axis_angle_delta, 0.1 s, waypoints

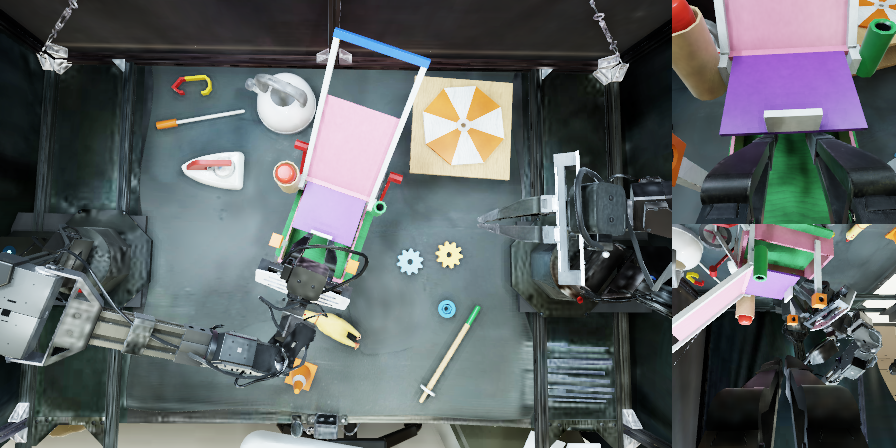R 58 -197 336, -1 85 -52, -100 -1 -1, 0. L 45 19 157, 86 -27 -44, -32 -95 -3, 21. Camera 11 3 855, 8 -1 -100, 1 -100 2

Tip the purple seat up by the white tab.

right position: -0.1 0.6 -0.1; rotation: 0.13 0.98 -0.16 2.3
left position: 0.9 -0.7 4.2; rotation: 0.13 0.99 0.00 6.9; gripper: 2.0
